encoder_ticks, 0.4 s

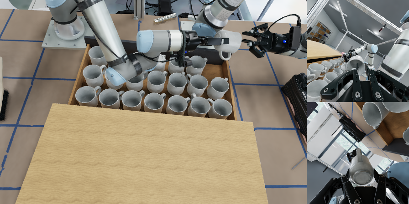R joints 128 -49 102 -223 -29 130, 302 323 267, -15 99 -8, -74 -16 -65, 75. L joints -24 -107 -115 -150 65 -207, 290 414 280, 4 -98 21, -85 8 52, 26. Camera 878 14 795, -49 7 -87, 2 100 7
3502,1487,3208,-491,1719,3529,75,1771,829,736,338,2792,-308,26

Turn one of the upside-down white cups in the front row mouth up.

3502,1487,3208,-490,1719,3528,35,1770,830,737,341,2783,352,26
